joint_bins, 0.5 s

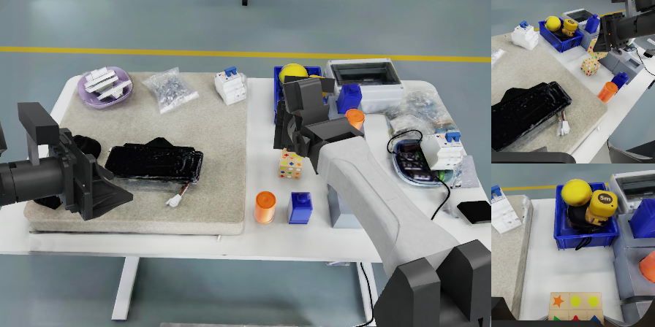R joints 20 121 110 -31 16 15, 537 -96 130, 76 -2 -65, -4 -100 -1, 51. L joints 18 87 83 -53 55 36, 350 234 218, 56 -68 -48, -66 -71 24, 74. Camera 89 -2 687, 57 2 -82, 5 -100 0

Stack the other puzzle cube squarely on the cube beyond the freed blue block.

128 129 114 140 128 128 35 128 128 128 128 128 128 255
